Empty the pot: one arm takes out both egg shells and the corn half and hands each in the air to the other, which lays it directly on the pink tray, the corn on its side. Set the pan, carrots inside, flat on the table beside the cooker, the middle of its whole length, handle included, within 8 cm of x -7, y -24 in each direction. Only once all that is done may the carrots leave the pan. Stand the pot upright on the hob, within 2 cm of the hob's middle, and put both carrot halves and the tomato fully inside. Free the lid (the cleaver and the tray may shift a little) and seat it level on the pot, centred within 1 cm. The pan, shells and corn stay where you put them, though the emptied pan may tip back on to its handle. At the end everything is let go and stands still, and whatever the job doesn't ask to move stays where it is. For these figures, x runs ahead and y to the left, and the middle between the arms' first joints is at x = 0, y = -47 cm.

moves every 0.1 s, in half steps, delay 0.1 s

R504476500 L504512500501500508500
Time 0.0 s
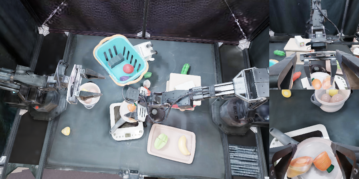C571 R490716297426568501488488402065 L472668308599493493492491401066

R510452499 L510524501501500516500
R516424499498502504500 L514534499502500526500
R518404500495504506500 L520536500503500530500
R516416501493504505500 L520528502504498526500
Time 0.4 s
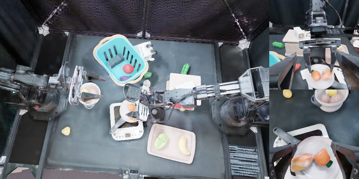C571 R494709297428569501486486402065 L473675307599507492493490401066

R530426503485512507500 L518532502503498530500
R542424506475520510500 L516538501503500534500
R534444503479516508500 L514526499504502524500
R540454504477516508500 L510526501506500527495
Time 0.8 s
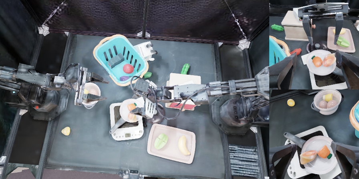C571 R499698298425567500479475405065 L475682307596526493496490401066

R548456504473520510500 L508532505507500533495
R552450505467524509500 L503542508510500539495
R552448507465526511500 L499542512512502539500
R546452504465526509500 L494538518516504540500
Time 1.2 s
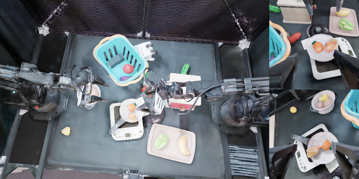C571 R508691298422563498468458415065 L474691308588547494496495400059

R542456504465526509500 L492536521516502540500
R538456504467526509500 L488532521517504538500
R536458505467526509500 L486530521517506538500
R532458505467524507495 L480528522514506540500
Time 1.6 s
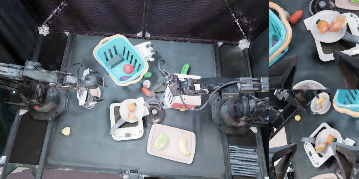C571 R515683299419558498457438434065 L471700311573568497493504400059

R528462507467524507495 L478526520512506539500
R526462506467524507495 L474522520510508539495
R524462504469524507500 L472520518510510539495
R522462506469524507500 L468516517508510539500
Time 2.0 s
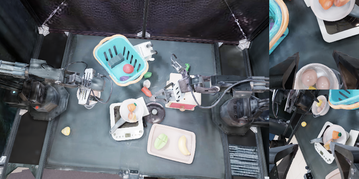C571 R520676300416554500452424457060 L465706313553585500485509401055

R520464506469522507500 L466512515506510539500
R517466508471522507495 L465508513504510539500
R515470507473522506495 L465504511503510536500
R510480505482514502500 L477498510500506526500
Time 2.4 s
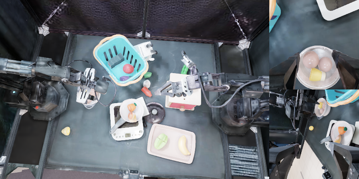C571 R524669301413550502451415482055 L457710315529596500476507403055

R508484503488510503500 L483494508500506520500
R506486503488510503500 L487492507498506518500
R504484502488510503500 L487492505499506516500
R504488502490508501500 L489492505499504514500
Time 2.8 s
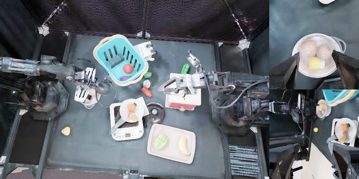C571 R525666302412548504452412495055 L453711316516599498472503404055

R502490500494504501500 L495490506499502508500
R500490500494504501500 L495490506499502508500
R500490500492506501500 L493490505499504510500
R502488502492508501500 L493492505499504512500
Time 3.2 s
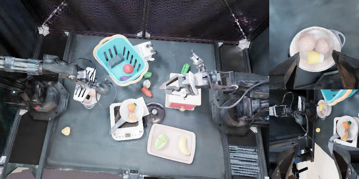C571 R527664302412547505453412503055 L450711316508600498469500405055

R500490500 L498490504499502506500
R496492500 L506490505
R494496495 L508490503
R492498495 L510488503
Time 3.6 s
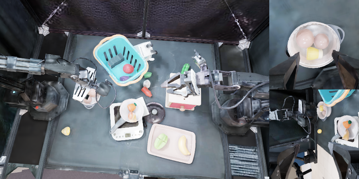C571 R527663303412547507453412507055 L449712316504600498468499405055

R492496495 L510490503
R492496495 L510490503
R492496495 L508490503
R492496495 L510490503
R492496495 L510490503
R493496493 L510490503
R492496495 L510488503
R492496495 L510490503
R492496495 L510490503
R492496495 L510490503
R492496495 L510490503
R492496495 L510490503
R492496495 L510490503
R492496495 L510490503
R492496495 L510490503
R492496495 L510490503
R494498495 L506492503
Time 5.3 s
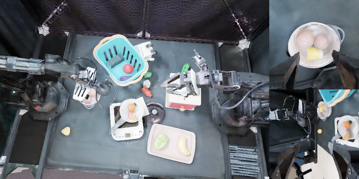C571 R527663303412547507453412506055 L449711316504600498468499405055

L506492503
L506492503
L506492503
L506492503
L506494503
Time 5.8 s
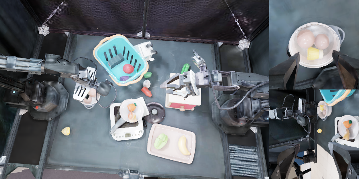C571 R527663302412547506453412505055 L449711317505600498468499405055

L504496500
hold
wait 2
L496504504501502508500
L489510505504502516500
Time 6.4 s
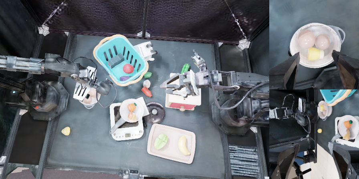C571 R527663302412547506453412505055 L450711317504600498468499405055

L479518508505504531500
L475524510506504539500
L473526510506504539500
L477522508507506533500
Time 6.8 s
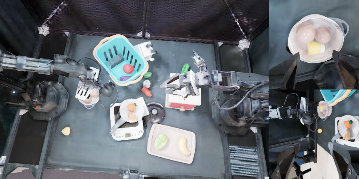C571 R527663302412547506453412505055 L446714319484599501467495406055

L481518506506504525500
L486516503504502516500
L490514501503502508500
L492514499501502506500
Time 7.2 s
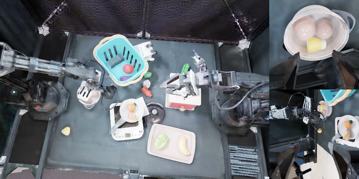C571 R527663302412547506453412505055 L444718320473596503466494406055

L490516499
L488520499
L486516499502500504500
L484510499
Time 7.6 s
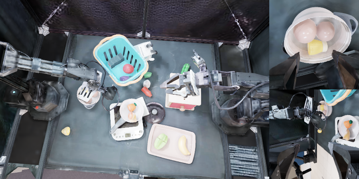C571 R527663302412547506453412505055 L444719320473596504466494406055

L484508499
L484506499
L486506499
L486506499
L486506499
L486506499
L486506499
L490504497
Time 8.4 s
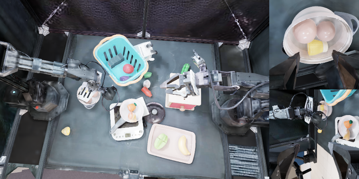C571 R527663302412547506453412505055 L443720320472596504466494406055

L494504497
L496502500
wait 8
L496504500
L494510499
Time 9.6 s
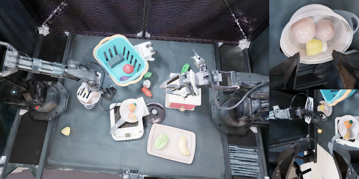C571 R527663302412547506453412505055 L442721320471596504466494406055

L492514499
L494516499
L492516499
L494516499
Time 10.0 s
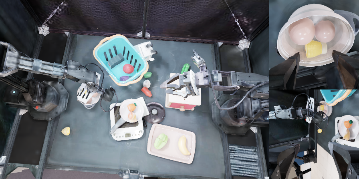C571 R527663302412547506453412505055 L441723320471596504466494406055

L494516499
L494516501
L494516501
L494516501
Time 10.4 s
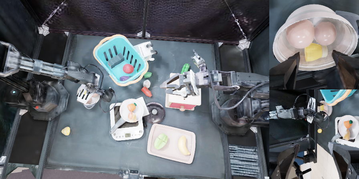C571 R527663302412547506453412505055 L440726320471596504465494406055

L494516501
L496516502
L496514502
L498508502
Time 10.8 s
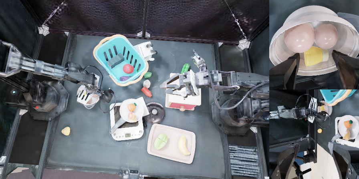C571 R527663302412547506453412505055 L439728320471596504465494407055

L498504500
L498502502500500502460
L498502500500500502460
L498500500500500500460
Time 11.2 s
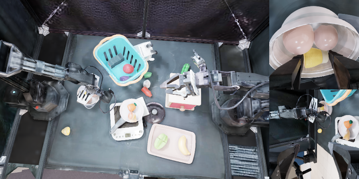C571 R527663302412547506453412505055 L439729320471596504465494406039

L500500502500500500462
L500500502500500500463
L500500502500500500463
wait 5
L502480498
L506460497
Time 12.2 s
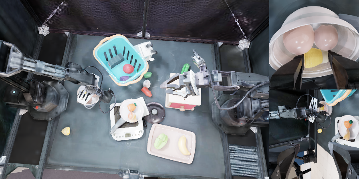C571 R527663302412547506453412505055 L438728320470595504465493406038

L516428496
L527402494
L553402491500498482490
L576412487499496472490
